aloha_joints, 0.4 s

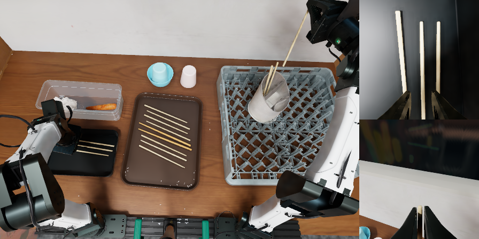R joints -21 103 127 -31 -43 -4, 483 -316 525, 93 36 -10, 36 -93 0, 5. L joints 20 94 54 -39 -4 -60, 283 379 54, 15 16 -98, 98 -17 12, 19. Camera 8 -4 869, 43 -2 -90, 2 -100 3
[0.352, 1.633, 0.935, -0.683, -0.077, -1.046, 0.20, -0.360, 1.791, 2.218, -0.542, -0.742, -0.070, 0.06]

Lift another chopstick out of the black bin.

[0.367, 1.668, 0.940, -0.694, -0.101, -1.066, 0.20, -0.374, 1.806, 2.215, -0.543, -0.769, -0.072, 0.00]
